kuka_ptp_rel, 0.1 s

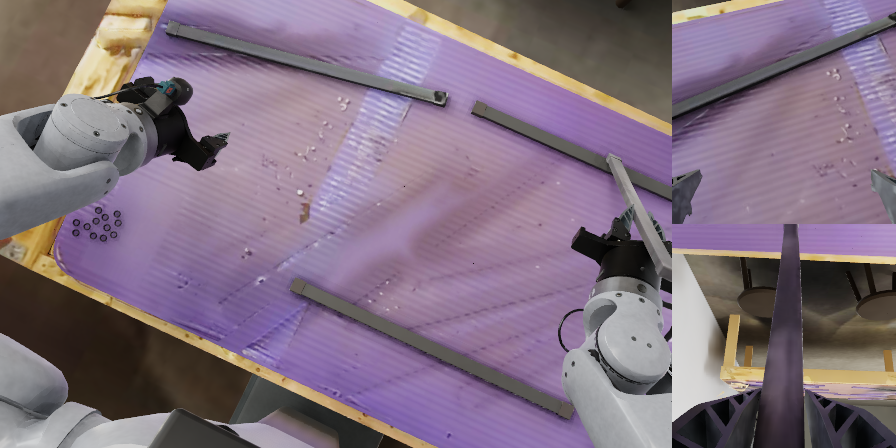R joints -72 -35 25 -93 -112 7 33, 467 -258 285, 84 2 -54, -2 100 0, 20. L joints 98 -26 -53 -99 -62 20 12, 351 303 236, 54 -14 -83, -26 -96 -1, 83. Camera 130 -3 1247, 17 8 -98, 43 -90 0

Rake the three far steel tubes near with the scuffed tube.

R: PTP_REL {A1 -0.08, A2 1.14, A3 0.11, A4 -1.06, A5 0.78, A6 -0.75, A7 -0.55}
R: GRIP(0.0)
